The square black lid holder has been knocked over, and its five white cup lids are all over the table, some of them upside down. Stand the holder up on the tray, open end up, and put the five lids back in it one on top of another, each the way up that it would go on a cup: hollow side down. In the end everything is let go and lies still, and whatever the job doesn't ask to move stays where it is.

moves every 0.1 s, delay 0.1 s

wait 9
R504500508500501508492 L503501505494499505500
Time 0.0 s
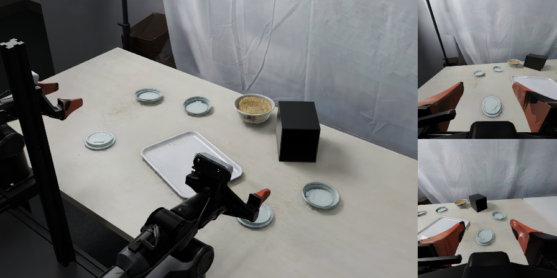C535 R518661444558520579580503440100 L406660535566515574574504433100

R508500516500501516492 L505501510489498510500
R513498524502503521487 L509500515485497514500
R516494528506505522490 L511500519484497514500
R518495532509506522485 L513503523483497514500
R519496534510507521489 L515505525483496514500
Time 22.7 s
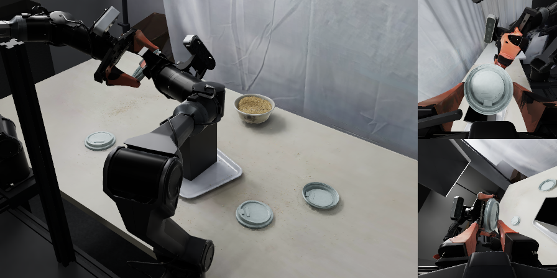C535 R468618487444511582551582525039 L468622496591526467460530413090

R500498503500499500494
R499499502500499500494
R498499501500499500494
R499500500500499500494
R499500500500500500494
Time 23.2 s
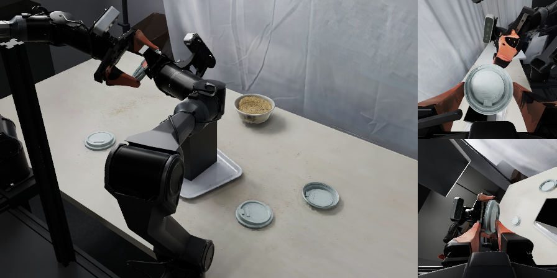C535 R468617488443511582551582525027 L468622496591526467460530413090

R499500500500500500494
R500500500500500500494
R500500500500500500494
R500500500500500500494
R500500500500500500494
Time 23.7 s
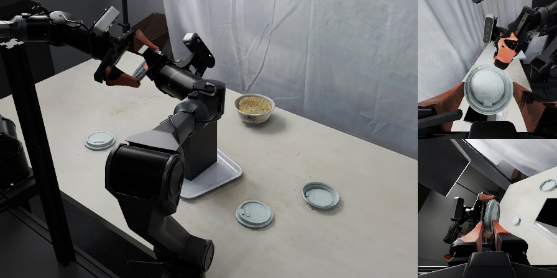C535 R468617488443511582551582525017 L468622496591526467460530413090

R500500500500500500494
R500500499500500500494
R500500499500500500495
R500500499500500500495
R499500499500500500507
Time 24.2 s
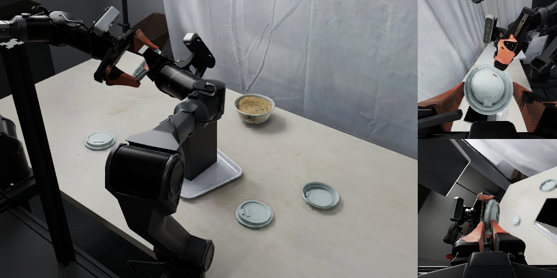C535 R468617488443511582551582525015 L468622496591526467460530413090

hold
hold
hold
L500501500500500500514
L500501500500500500509
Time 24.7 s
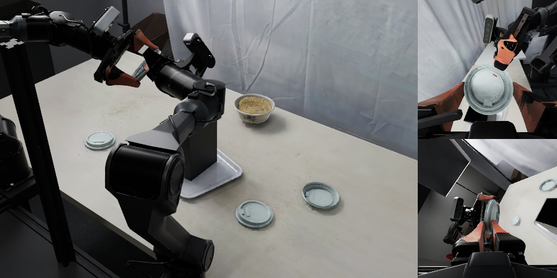C535 R468617488443511582551582525015 L468622496591526467460530413094

L500501500500500500505
hold
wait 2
L486497506
L473493511
L467491513
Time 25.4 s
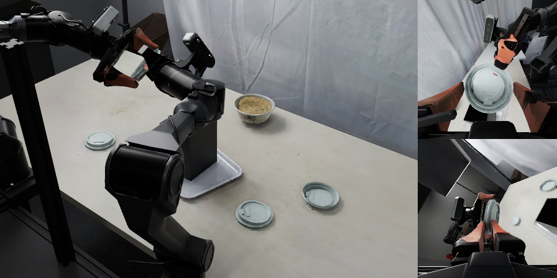C535 R468617488443511582551582525015 L465621498591525467461530413098

R502505504500498492500 L481504518497498507500
R504510507499496484500 L496518524494494514500
R503508507500497486500 L503517520495494512500
R503511507499495484500 L507520524495492514500
R504512508499494481500 L509522529494490515500
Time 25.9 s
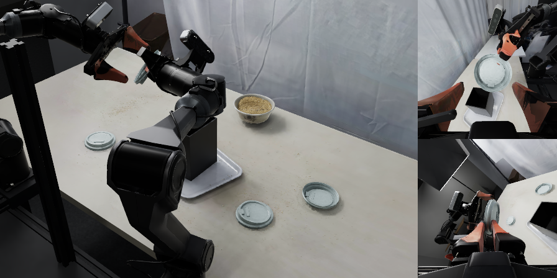C535 R468619490443518580561575526015 L461624505589534470462520410098

R504510507499495484500 L507517525495491512500
R504511507499494483500 L507520528495490513500
R504513508499493481500 L509522533495489514500
R503511507499493484500 L508518529496490512500
R503512507498493483500 L508520531496489512500
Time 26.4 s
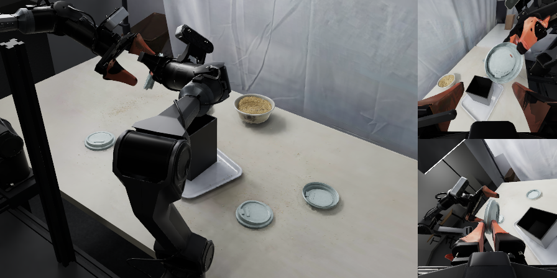C535 R471623493445532577575558530015 L464633515584548476470505405098

R504513507498492482500 L509522534496488513500
R503511506499493484500 L508518530497489511500
R504512506499493484500 L508520533497488512500
R505512507498492482500 L509522535497487513500
R505511507498493484500 L507519532497488511500
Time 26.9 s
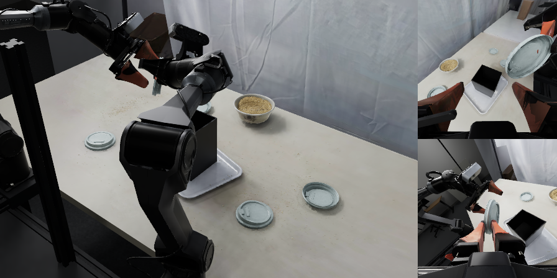C535 R473627495447545572584541536015 L467642525578561483483495402098

R505512507498492484500 L507521534498487511500
R506513507498492483500 L508522537498486512500
R505511506498492484500 L508520534498487510500
R506511506498492484500 L508522536499487510500
R507512507498492483500 L508523538499486510500
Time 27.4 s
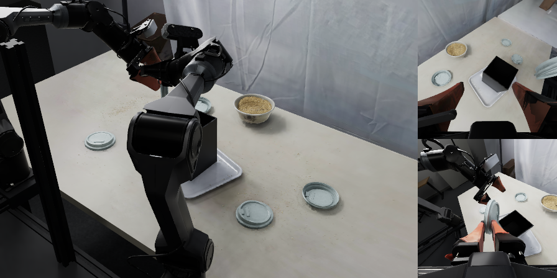C535 R475631497452558566587522544015 L470652537568573492501488401098

R506512507499493484500 L508520536500486510500
R507512507498492484500 L507521538500485510500
R507512508498492484500 L508522539501485509500
R508511508498492484500 L508522538501486508500
R508511507498492484500 L509523538502485508500
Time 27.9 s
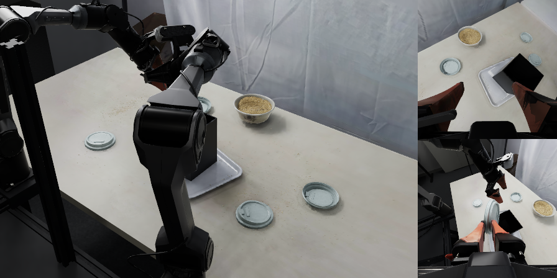C535 R477634500458567561585506552015 L473662549558581501519487403098

R508511507498492483500 L509523539502485508500
R508511507498492484500 L509522540503485507500
R508511508498492484500 L509523540503485506500
R508512508498492484500 L509523540504484506500
R509511508498493484500 L509523541504484505500
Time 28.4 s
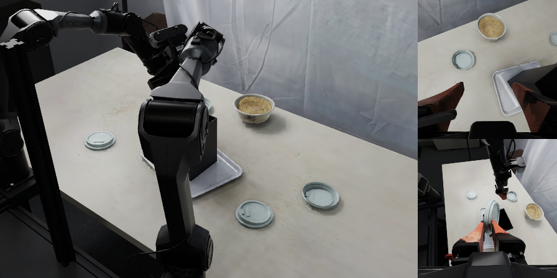C535 R480638503468576557578487561015 L476674565546588513542491410098

R509511508498493484500 L510523541505484505500
R509510508498493484500 L510523541506485504500
R509510508498492484500 L510523541506485503500
R507508506498494488500 L508514529505489502500
R508508506498494488500 L509517524505492500500
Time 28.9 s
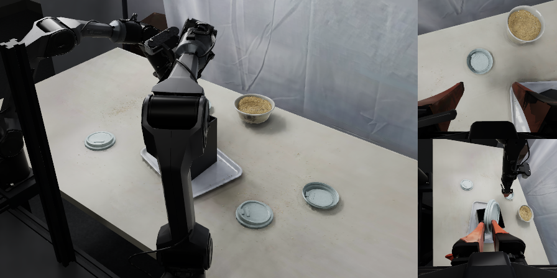C535 R482640505477581554569475567015 L478685577536590523558498418098

R508508506497494487500 L511522521505495500500
R508509507497494486500 L513526521504496499500
R507508506498495488500 L511521517504497499500
R509509508497493485500 L507509512503498499500
R511510510497491481500 L505499509503499499500
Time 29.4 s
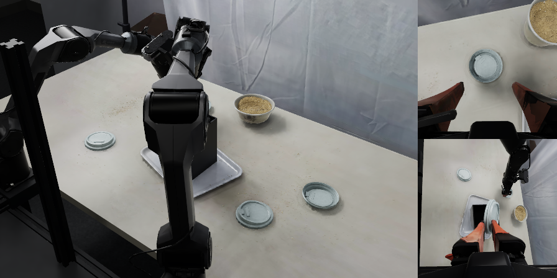C535 R485643508488585551557465574015 L481696582533591526562500422098

R511513510496493484500 L504494507503500498500
R510515509495496489500 L503494506503500498500
R507515507494498494500 L502495506503500499500
R506513506495499496500 L502495506503500499500
R505511505495499496500 L502496505
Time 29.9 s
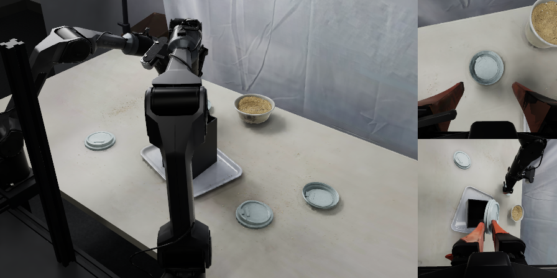C535 R487647511495589546550462578015 L481695583534590527562500422098

R505510505496499496500 L501497504
R505510505496499497500 L501497502
R505510505496499497500 L500498501
R504508503496499497500
R504505502497499498500
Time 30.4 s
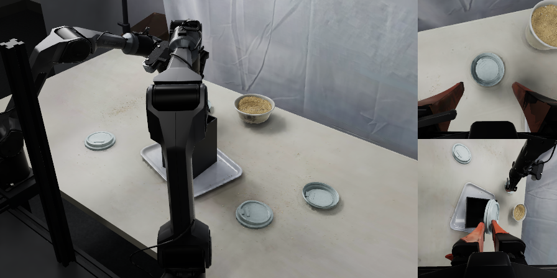C535 R488650512497591542548465580015 L482695584535589528562501422098

R503503501
R503502501
R502502501
R502502501
R502502501
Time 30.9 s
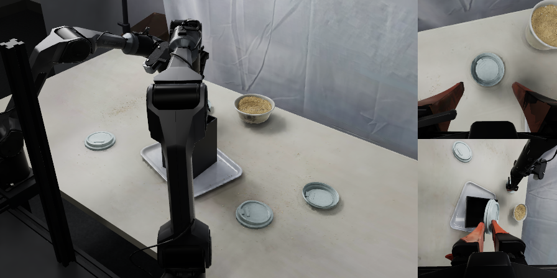C535 R488651512497591541547465581015 L482695584535589528562501422098

R502502501
hold
hold
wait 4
R500514503495504502500 L507506506
R500529506490508503500 L514512511
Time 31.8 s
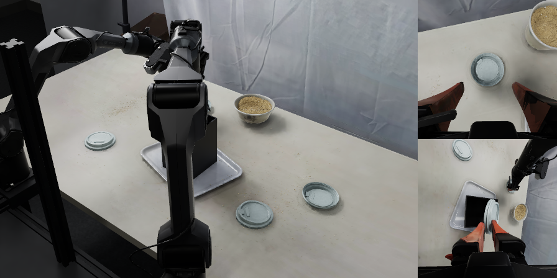C535 R488653513498592538548467582015 L484694585536588530562501422098

R501527505491507503500 L512513510
R502531505489506504500 L507520506
R503534506488505506500 L505522504498500503500
R503530505489505506500 L504520503498500503500
R503533504489505506500 L503520502498500503500
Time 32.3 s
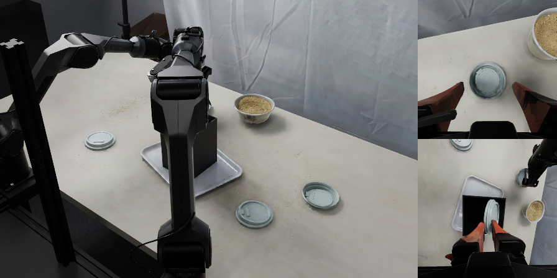C535 R489666515496597524553482583015 L488698589537588530562501422098

R503535504490505505500 L502520501498500503500
R503531504492504505500 L501518501
R503529503494504504500 L500517500
R503528503495503504500 L501516500
R503524503498503503500 L500515500
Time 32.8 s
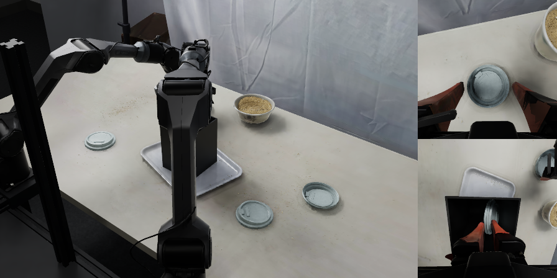C535 R490680516493599511556495582015 L490703591536588530562501422098

R503521505500502502500 L500514500
R503513504 L499512499
R501508502 L498510498
R501504501501502501523 L498508498499500502495
R501503500501502502524 L498508498499500502495
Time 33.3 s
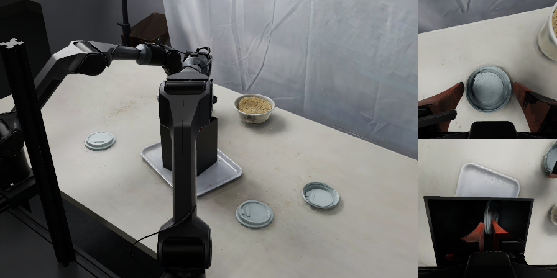C535 R490684518493599512557495582031 L490704591536589530563501422095

R501503500500502502513 L498508498499500502494
R501503499 L498508497499500501494
R501502500 L498507497499500501494
L498506498499500501494
L498505498499500501495
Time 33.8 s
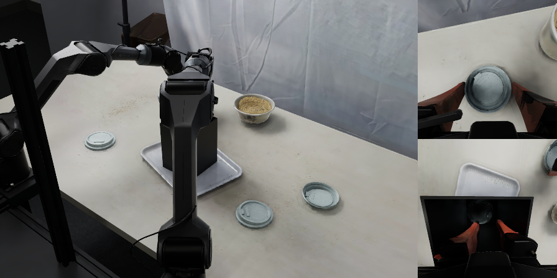C535 R490685518491599512558495581038 L490704591535589530563501422090

L498505498499500501495
L498490495498501501507
L498475492498502501500
L497465491498503501500
R498494497501500499505 L498458483498507498500
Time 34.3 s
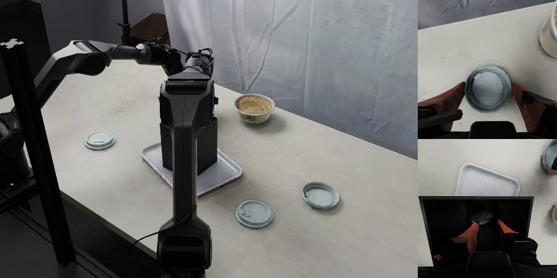C535 R490685518491599512558496581038 L488703589533591527562501422090

R496488495501500499505 L499455476498510495500
R495482493 L497457469497512495500
R495482496 L498470477498509496500
R496464493508498497500 L495468468497512495500
R498446490514496494500 L492462457496516493500
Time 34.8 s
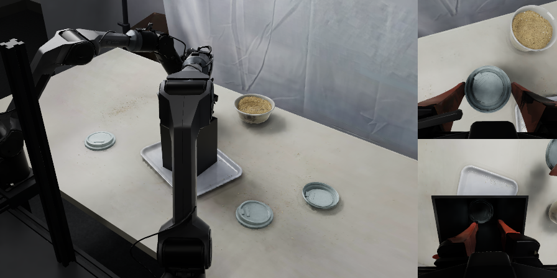C535 R490681516491599514558493581042 L487690579539590518552495415090

R497439486516500497500 L491454447496519490500
R496442486516504501500 L492450444497520488500
R494460486511507506500 L493455450498518488500
R493475486506509509500 L493461457499516489500
R493483487504510511500 L493465461500514489500
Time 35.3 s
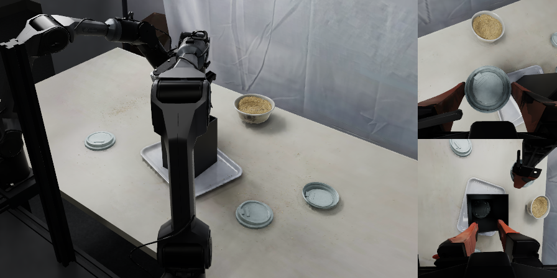C535 R488661510489594531563483575042 L482675556553585501527484405090

R495488491503508508500 L496474473500510492500
R495487492503508509500 L496474473500509491500
R495486491503509510500 L494473470501510490500
R494484489503510512500 L492469464501512489500
R495486492503508508500 L497473475501509490500
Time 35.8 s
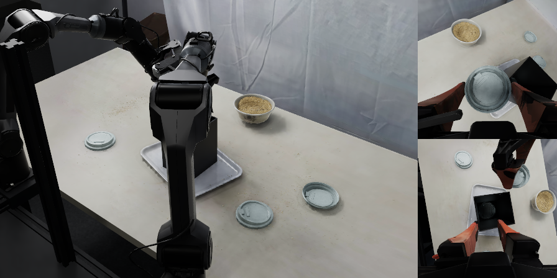C535 R486659506481592534573490568042 L479668544560580493513481403090

R495486492503508508500 L497473475502509489500
R494486491503509510500 L494473470502510489500
R494485489503510512500 L492470464502511487500
R495487492503507508500 L496474475502508489500
R495486492503508509500 L495474475502508489500
